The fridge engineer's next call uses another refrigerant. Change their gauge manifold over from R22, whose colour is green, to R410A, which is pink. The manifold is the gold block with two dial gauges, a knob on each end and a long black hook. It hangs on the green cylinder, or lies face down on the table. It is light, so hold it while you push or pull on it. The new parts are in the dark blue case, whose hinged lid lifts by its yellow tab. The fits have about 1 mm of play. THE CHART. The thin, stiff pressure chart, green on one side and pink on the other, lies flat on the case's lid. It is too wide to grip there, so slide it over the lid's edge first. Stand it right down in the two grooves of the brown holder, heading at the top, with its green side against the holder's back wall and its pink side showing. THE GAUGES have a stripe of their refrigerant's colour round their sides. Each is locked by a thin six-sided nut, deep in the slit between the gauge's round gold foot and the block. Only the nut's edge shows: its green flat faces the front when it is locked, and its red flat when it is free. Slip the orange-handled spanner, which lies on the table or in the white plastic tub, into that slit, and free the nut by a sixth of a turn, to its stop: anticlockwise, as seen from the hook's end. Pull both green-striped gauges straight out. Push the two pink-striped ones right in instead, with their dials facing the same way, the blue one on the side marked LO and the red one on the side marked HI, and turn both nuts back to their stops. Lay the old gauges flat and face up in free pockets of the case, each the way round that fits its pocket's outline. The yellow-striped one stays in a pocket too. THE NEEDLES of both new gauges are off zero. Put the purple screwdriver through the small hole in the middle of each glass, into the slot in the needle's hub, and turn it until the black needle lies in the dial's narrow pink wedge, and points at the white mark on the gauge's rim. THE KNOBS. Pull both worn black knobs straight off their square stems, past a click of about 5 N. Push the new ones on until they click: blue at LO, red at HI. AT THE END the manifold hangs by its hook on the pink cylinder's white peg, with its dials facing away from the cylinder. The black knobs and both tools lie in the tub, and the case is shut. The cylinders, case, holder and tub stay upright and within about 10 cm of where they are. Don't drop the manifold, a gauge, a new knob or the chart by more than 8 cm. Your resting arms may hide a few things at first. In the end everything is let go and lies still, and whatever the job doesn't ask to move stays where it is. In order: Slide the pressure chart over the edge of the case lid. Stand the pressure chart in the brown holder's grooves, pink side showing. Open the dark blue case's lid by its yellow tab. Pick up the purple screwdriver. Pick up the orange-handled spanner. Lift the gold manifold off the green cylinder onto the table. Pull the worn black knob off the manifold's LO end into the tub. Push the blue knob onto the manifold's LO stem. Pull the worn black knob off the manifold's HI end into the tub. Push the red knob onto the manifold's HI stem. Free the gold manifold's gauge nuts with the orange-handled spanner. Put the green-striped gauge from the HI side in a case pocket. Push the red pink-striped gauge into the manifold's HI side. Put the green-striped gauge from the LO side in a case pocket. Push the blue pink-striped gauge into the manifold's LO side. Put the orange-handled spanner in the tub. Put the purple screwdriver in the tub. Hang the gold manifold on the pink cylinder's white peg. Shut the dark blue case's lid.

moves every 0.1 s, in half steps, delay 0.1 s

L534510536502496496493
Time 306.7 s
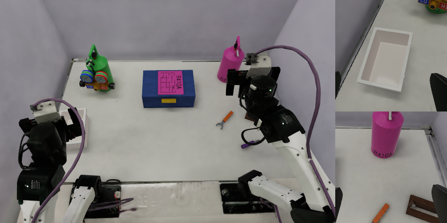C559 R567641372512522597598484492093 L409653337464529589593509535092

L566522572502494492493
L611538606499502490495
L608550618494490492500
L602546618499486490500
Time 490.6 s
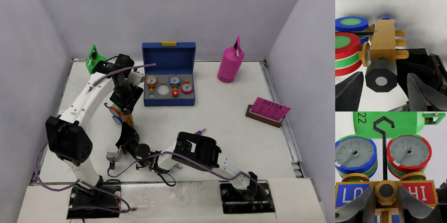C559 R449712363430500571500400500022 L457691372513597520585500447044

R500506500 L496508500498500502460
R500506500 L500502500500500500469
R502504500 L502502500500502500470
R502504500 L502502500500502500470
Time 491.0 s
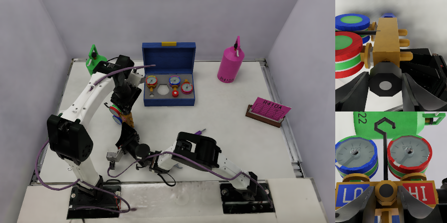C559 R449712363430500571500400500022 L456692372511598519586500448031

R502504500
R502504500
R502504500
R502504500
R502504500
R502504500
R502504500
R502504500
R502504500
R502504500
R502504500
R500504500
R500504500
R502516500496500494490 L500498500
R502526498495500490490 L500496502
R504536498495500488490 L500482500502500498490
R504544498493500486490 L502468498504500498490
R504540498495500488490 L500450492500500500490
R504538498495500490490 L499438488496500502490
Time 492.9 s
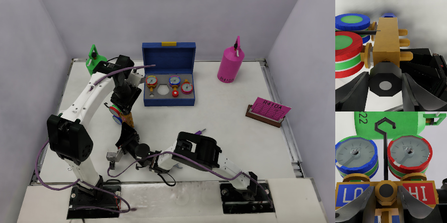C559 R449712363430501571499400501022 L456692372511598518586500448031

R504536498495500490490 L497440490
R502516498498500496490 L498432492
R500498500502500500490 L498432496
L498442498
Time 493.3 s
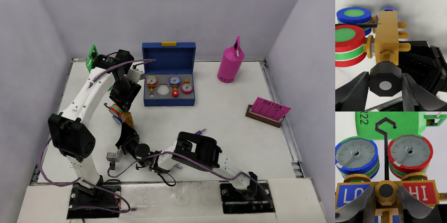C559 R449712363429501571499400501022 L456685373511598517586500448031

R500500502 L498456496500500500490
R500502500 L497470488
L497474486
L495476486
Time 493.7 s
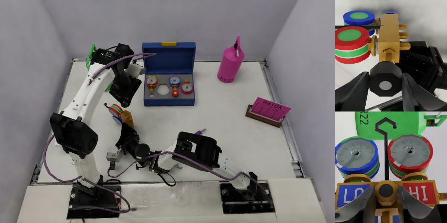C559 R449712363429501571499400501022 L457681375511598519586500448031

L495478486
L495478486
L495478486
L497480490
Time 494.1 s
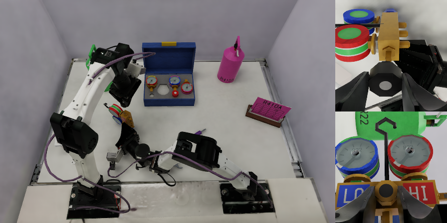C559 R449712363429501571499400501022 L456680374511598518586500448031

L496486492
L498492494
L500496496
hold
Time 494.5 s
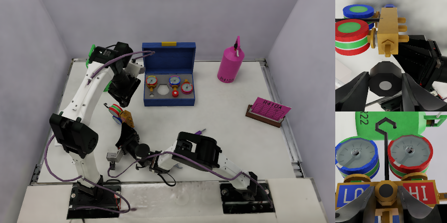C559 R449712363429501571499400500022 L456679373511598517586500448032

hold
L500496502
hold
hold
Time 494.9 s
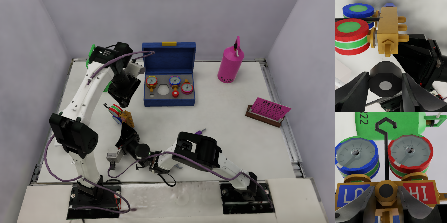C559 R449712362429501571498400500022 L456679373510598517586500448032

hold
hold
hold
hold
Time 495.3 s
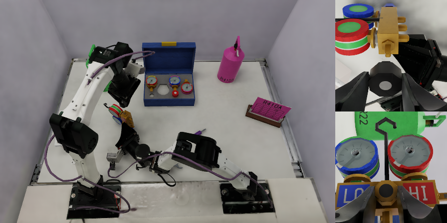C559 R449712362429501571499400500022 L456679373510598517586500448032

hold
L456512498506526508490
L410526493507552516490
L367542481505568524490
L347548482503572526490
L347554486499574526490
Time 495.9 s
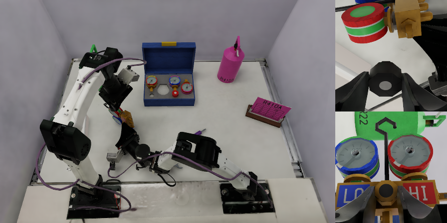C559 R449712362429501571499400500022 L443682369508598516574504433032

L349560486497574528490
L347562486493574526490
L347560482491572524490
L345556482489570519490
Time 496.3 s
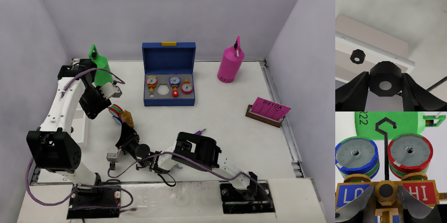C559 R449712362429501571499400500022 L420690364504599511550508414032

L345558482487568517490
L351566484487562515490
L357574486487558513490
L402598495489542509490
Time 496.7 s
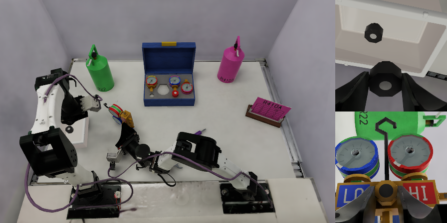C559 R449712362429501571499400500022 L397697360500600508527508404032

L442618503490528507490
L478624503490516503490
L492616504492510502490
L494596496490504501490
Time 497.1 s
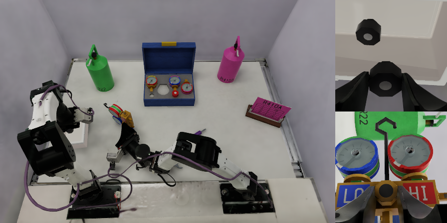C559 R449712362429501571499400500022 L388711359499600505515505401032

L499584488488502499490
L499562486488500499490
L499544486488500499490
L499532486490500499490
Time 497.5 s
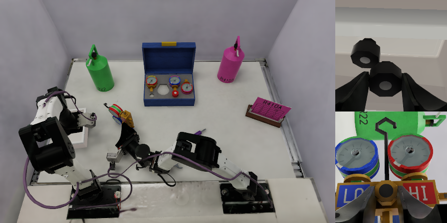C559 R449712362429501571499400500022 L388719359499600505513505401031

L501528484488500499490
L501530482488500499490
L503530480486500497490
L503526480488500497490
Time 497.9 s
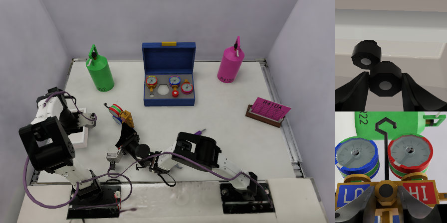C559 R449712362429501571499400500022 L387720359499600505513505401032

L501516486492500500490
L500506492
hold
hold
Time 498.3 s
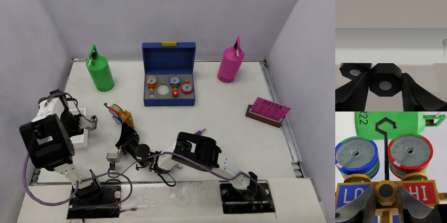C559 R449712362429501571499400500022 L388723357499600501513501401032

hold
hold
R500502502483496513490 L502498496498500498514
R500502502469492526490 L504498492496500498513
R500502502458488536490 L507476488494500498513
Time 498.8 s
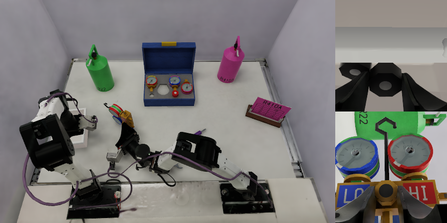C559 R449712363430500571501400501022 L387723357499600500513501401037

R500504500452484539490 L511454483492500496500
R498508496448480541490 L509424480492500496500
R495512488446476541490 L509398482494500496500
R489514481444472541490 L507380488498500498500
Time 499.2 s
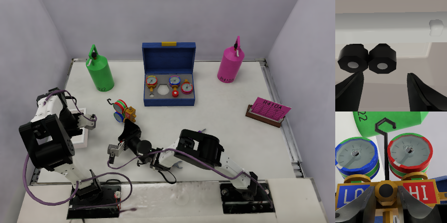C559 R452710367432498574521404517022 L388719357500600498513498401044

R485518477444470539490 L507370490500500500500
R482520471446468537490 L506406492502500500500
R478520465446466537490 L505444490502498500500
R476520459446464535490 L509476484
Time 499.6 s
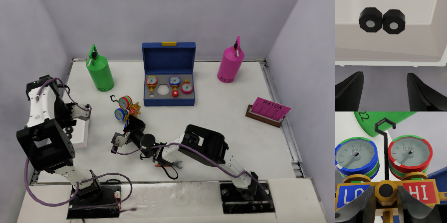C559 R455709371433498574541416535022 L387703359498600501513502401044

R476518457446464535490 L507484488
R476516455446464533490 L504484492
R478512457448464533490 L504484492
R480506457450466533490 L504484494
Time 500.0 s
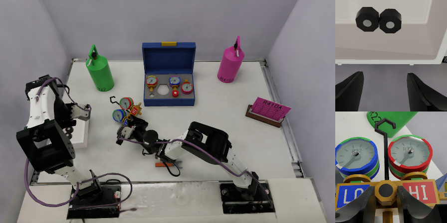C559 R455710372430500572555436554022 L387703358499600500513500401044

R482500459452466533490 L504484494
R482494459452468535490 L502486498
R482484459454470536490 L502490500
R484476461456472538490 L502496502
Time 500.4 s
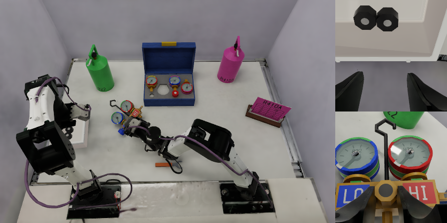C559 R456714373427504568562462568022 L387701357499600501513501401044

R486466463458472540490
R486454467460474542490
R488444471462476544490
R487432473463478546490
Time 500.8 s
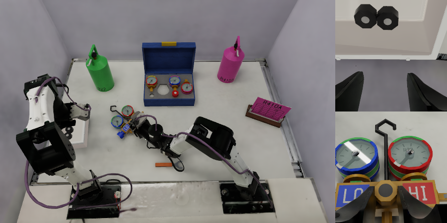C559 R456719372425510565564490576022 L387700357499600501513501401044

R487424473465478548490
R487418475465480552490
R485422475461478554490
R484426471459478554490
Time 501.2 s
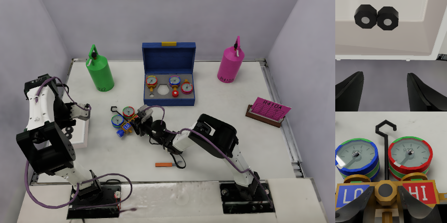C559 R458718374424511564565515575022 L388700357499600501514501401044

R484430467457476554490
R484434465455476554490
R484438463455476552490
R486442461453474552490
